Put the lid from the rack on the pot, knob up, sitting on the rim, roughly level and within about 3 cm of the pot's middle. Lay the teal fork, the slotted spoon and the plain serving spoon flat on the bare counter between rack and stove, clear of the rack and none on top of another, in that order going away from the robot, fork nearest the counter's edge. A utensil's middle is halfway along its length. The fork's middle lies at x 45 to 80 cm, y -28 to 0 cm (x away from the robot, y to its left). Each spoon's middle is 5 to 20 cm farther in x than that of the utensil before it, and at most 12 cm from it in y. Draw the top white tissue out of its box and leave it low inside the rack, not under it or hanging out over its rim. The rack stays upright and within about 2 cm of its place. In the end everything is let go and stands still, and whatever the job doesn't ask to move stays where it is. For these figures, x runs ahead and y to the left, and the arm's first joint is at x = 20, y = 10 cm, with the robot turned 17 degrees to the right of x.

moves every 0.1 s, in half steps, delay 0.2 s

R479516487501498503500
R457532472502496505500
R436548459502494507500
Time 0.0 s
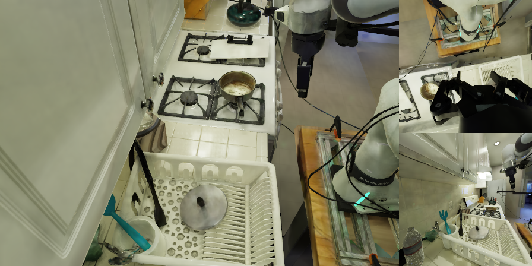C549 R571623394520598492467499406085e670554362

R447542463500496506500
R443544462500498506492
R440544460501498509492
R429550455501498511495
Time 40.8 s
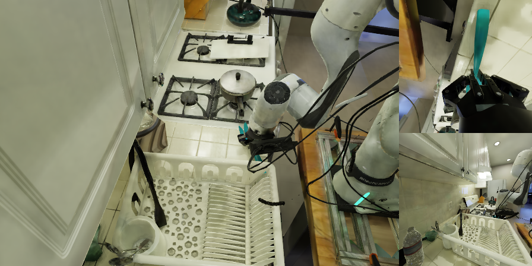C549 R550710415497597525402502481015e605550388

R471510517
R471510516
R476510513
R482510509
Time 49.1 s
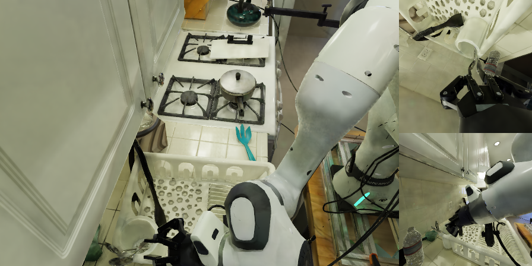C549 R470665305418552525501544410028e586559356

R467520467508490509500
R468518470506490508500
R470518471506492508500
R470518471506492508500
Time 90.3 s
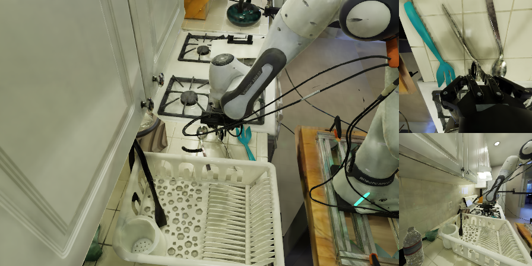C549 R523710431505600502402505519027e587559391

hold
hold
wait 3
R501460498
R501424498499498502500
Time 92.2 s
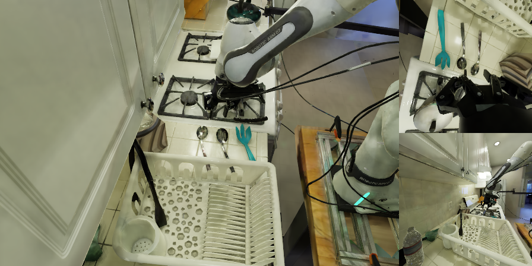C549 R516682427484598489405482473053e607548384

R466462482503458528508
R463466485506458532500
R458470488510460533507
R457472490512460534500
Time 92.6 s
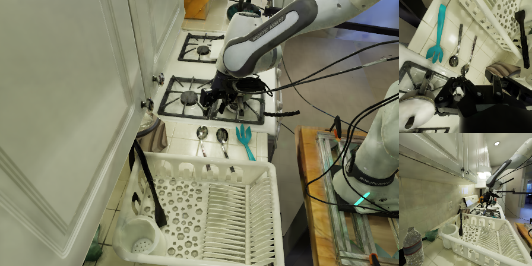C549 R512676424474595485417469453061e610547382

R457472490512460534508
R455470489512460534500
R455468489512460534508
R451468490512462534500
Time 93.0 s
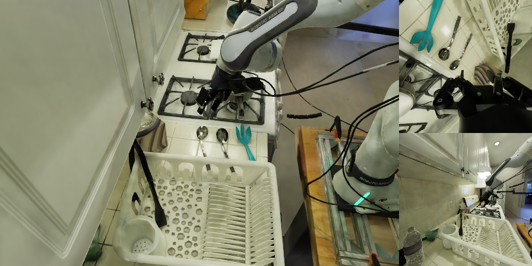C549 R506671422461590482435459436070e611547381

R444468491514462534507
R439468494514462534500
R432472494516462535507
R428476494516462535500
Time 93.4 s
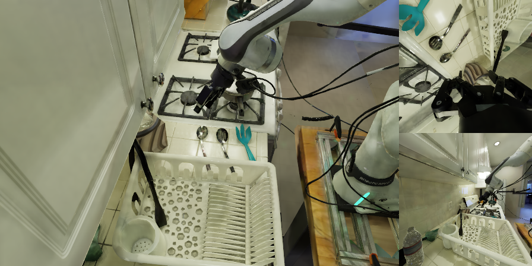C549 R501667419450584479456454423078e612546381

R424484495517464536500
R419490496518464534500
R414498498520466534500
R411502501522466535500
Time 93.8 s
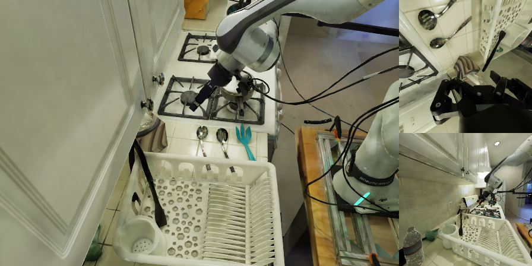C549 R494663418440576477479457412084e611547381

R406508504524468536500
R403510505524470536500
R400514508526472536500
R397516509527474539500
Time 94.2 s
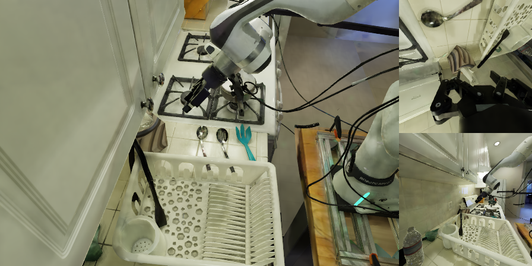C549 R486662417431568476500467406084e607548382

R397516511527474539500
R396518513529474539500
R394520512526476536500
R393524510524478534500
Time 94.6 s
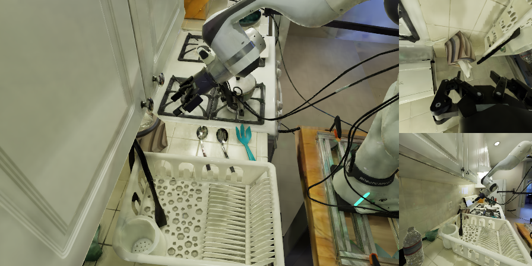C549 R475662417423559476517483403084e600551385

R393532504517484525500
R397538499509490518500
R405540495504494512500
R414538492501496509500
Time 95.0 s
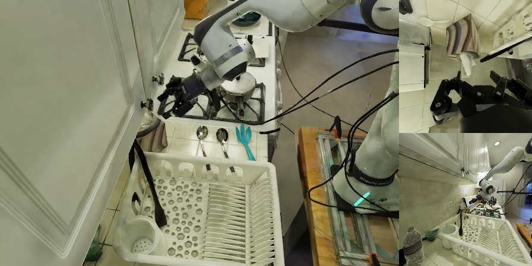C549 R465664417417551475528498404084e592556389

R424534493500498506500
R434528496
R442526501
R449524502
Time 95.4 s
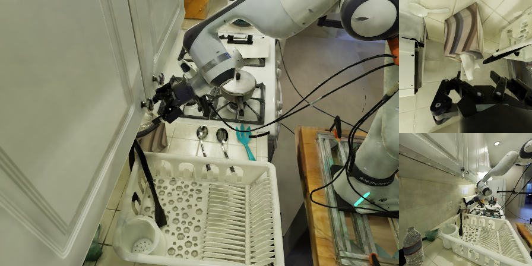C549 R456668415416548474530500405084e586560391

R453522503
R455524502
R457524502
R461524503
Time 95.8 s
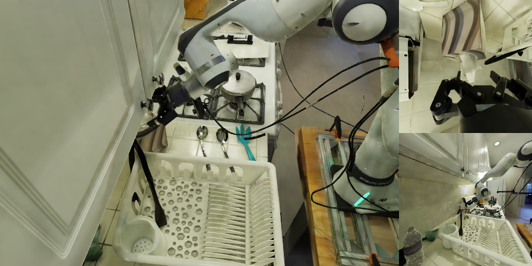C549 R453669414416547473530500405084e583563391

R465522505
R470518507
R473516505
R475514506
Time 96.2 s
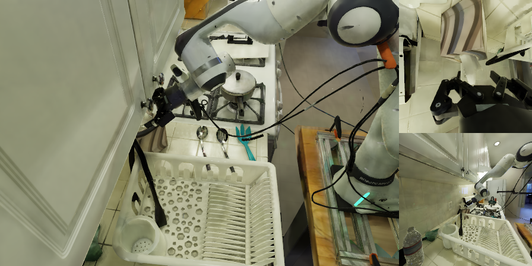C549 R450671413416547473531500405084e581564392

R475514506
R479514506
R484512503
R492508504
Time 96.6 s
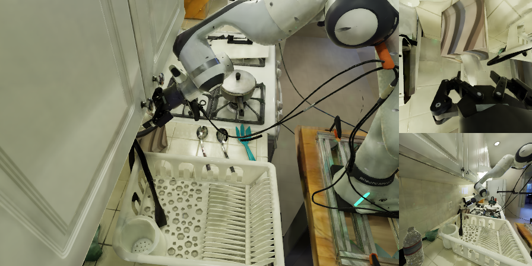C549 R449671414416547474530500405084e580565392

R497502503
R501496503
R504494501
R504494501
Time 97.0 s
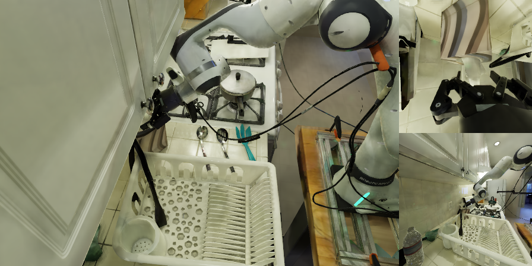C549 R447673414416547474530500405084e578567393

R506496500
R506496500
R506496500
R505496498
R505496498
R506496496
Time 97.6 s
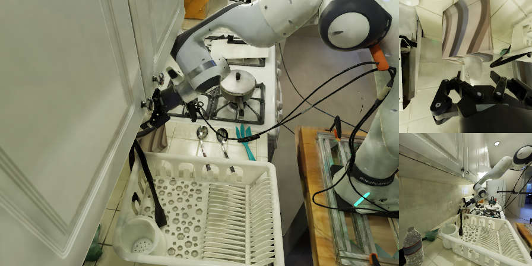C549 R447673415416547474529500404084e578567393

R506496496
R505496498500498500460
R505496498500500500460
R505498498500500500460
R505500498498500499460
R505500498498500499460
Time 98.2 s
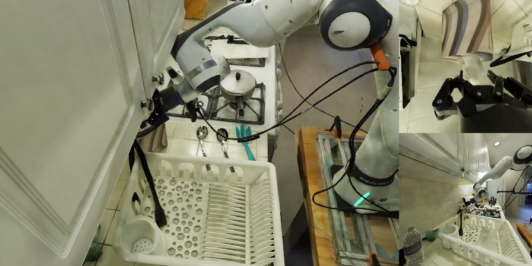C549 R446673414416547474529500404072e578567393

R503500499500500500460
R500500500500500500460
R498500499500500500463
R498500499500500500472
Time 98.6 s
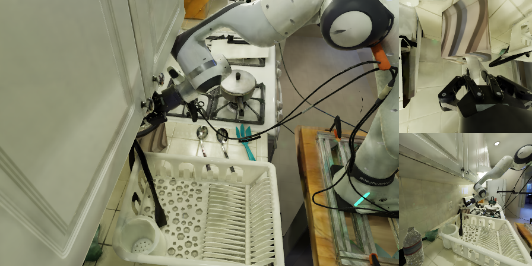C549 R447673414416547474530500404033e578567393

R498500499500500500480
R498500499500500500486
R498500499500500500486
R498500499500500500487
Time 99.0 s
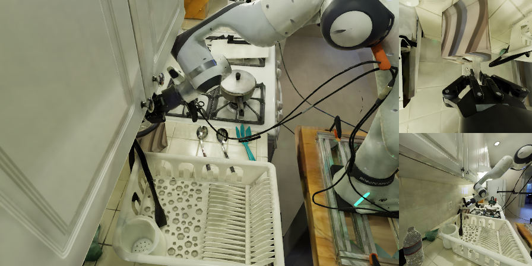C549 R447673414416547474530500404014e579567393

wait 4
R503470499499500502490
R504438499499500504490
R513410498497500508490
R525392496496500507490
R500500500500500500490
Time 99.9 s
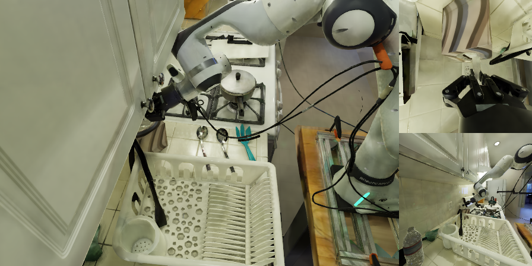C549 R447671414415547474530501404014e579566392

R500500500
R497494501
R497496501
hold
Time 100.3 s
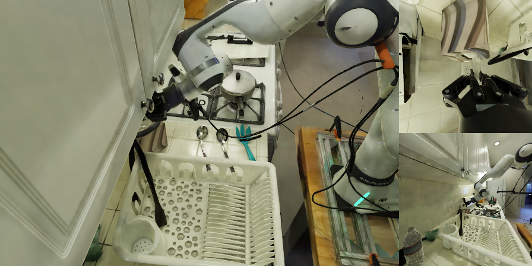C549 R448670414415547474530501404014e580565392

hold
hold
R511484499497500509490
R523470500494500517490
R538452500492500525490
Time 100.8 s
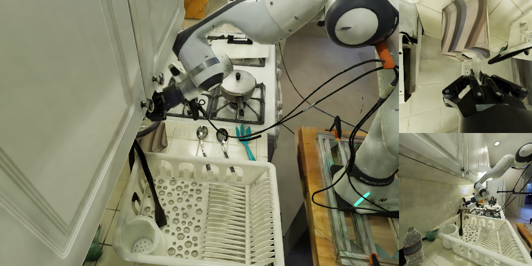C549 R448670414415546474529501404014e580565392

R549438504491500526490
R558422505492500525490
R561412502492500523490
R566404493494500517490
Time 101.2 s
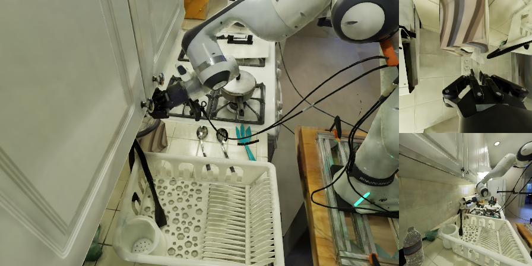C549 R450665414411537473529501404014e583563393

R570402486496500511490
R580402477500500500490
R588402471500500494490
R599408464499500478490
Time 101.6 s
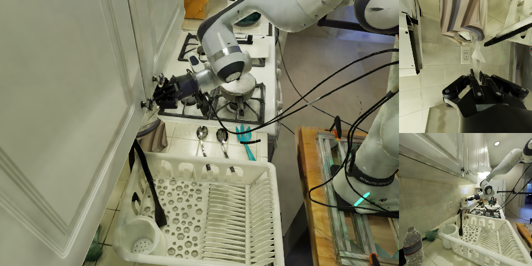C549 R458652414408528473528501404014e594556390

R607414458499500466490
R614418452498502455490
R616420446498504451490
R588442458498504463490
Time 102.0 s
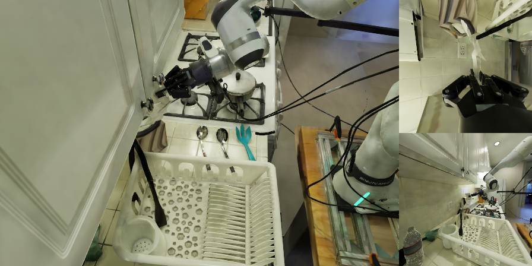C549 R469639411410536473529500404014e608548382

R559466476498506476490
R533492490498504487490
R516510501497504490490
R507516504499502491490
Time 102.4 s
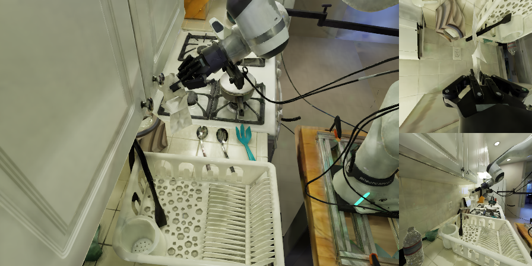C549 R481629404417549474528496404014e623544373

R502510507498502493490
R498504506
R496502505
R494500504
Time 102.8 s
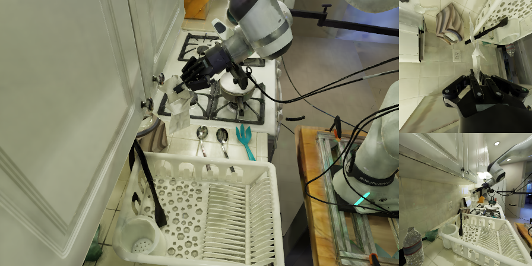C549 R483630404418551474527495404014e625544372

R494498504
R493498502
R493498502
R493498502
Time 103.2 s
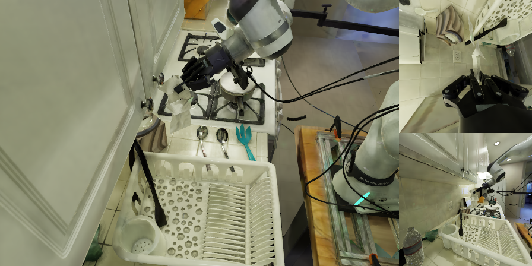C549 R483631404419552474527494404014e625544372

R494500500
R496500501
hold
hold
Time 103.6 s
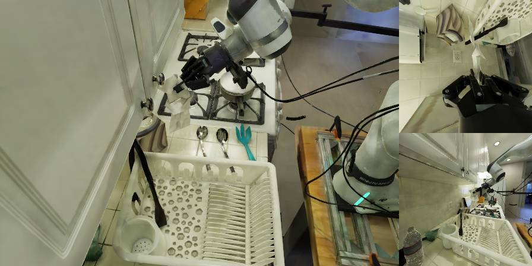C549 R482630405418552474527494404014e624544372

hold
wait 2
R504500470503496497490
R510502440506492494490
R515504412508488490490
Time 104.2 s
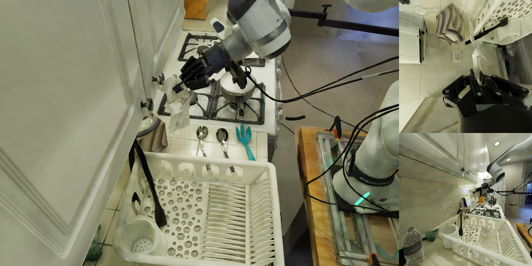C549 R482630405418552474527494404014e624544372

R519502420508490490490
R527502416508490490490
R534502414508488490490
R539502405508488488490
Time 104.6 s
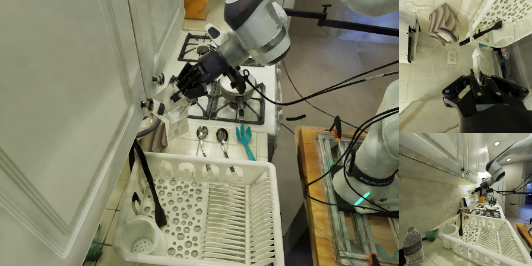C549 R481631396422555472532496405014e624544371

R539502423508490490490
R540504421508490488490
R540508419508490488490
R539514410510488484490
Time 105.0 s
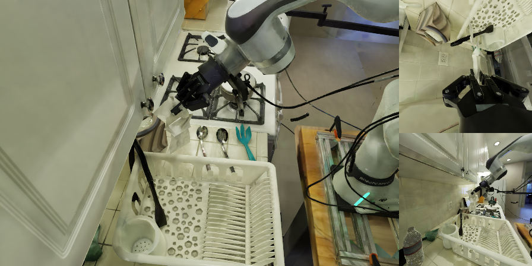C549 R482632382427560468538498408014e627544369

R536512432508492488490
R534530438512490485490
R534548444513490481490
R532556450513490481490
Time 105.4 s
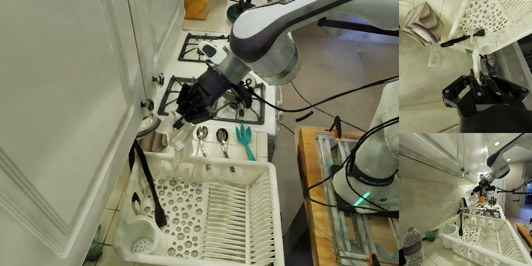C549 R484633370433566466544499410014e628544366

R526574456514492477490
R518590466515492475490
R512604472516492472490
R508586484510494478490
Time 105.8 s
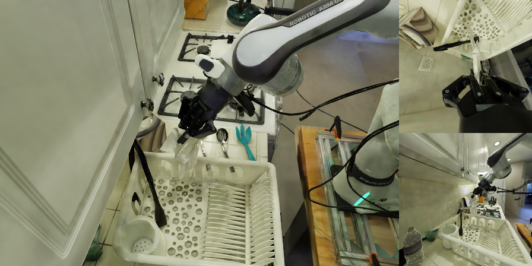C549 R487640363441574467549501413014e627544366

R503586484509496480490
R498584482509498480490
R493592477512498479490
R493574478508500482490
